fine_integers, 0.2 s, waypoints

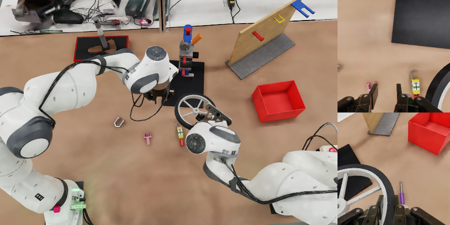R 259 -193 196, 52 -36 -78, -66 -75 -10, 22. L 367 42 214, -1 -1 -100, -3 -100 1, 34. Camera -164 24 1267, 41 -2 -91, -6 -100 -1
25881,-19319,19642,26269,-10431,9808,2168,36687,4198,21416,31343,-400,-226,3433

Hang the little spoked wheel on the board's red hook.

26834,-21765,21389,26942,-11611,8645,47,38508,6062,20688,31286,826,-357,3414
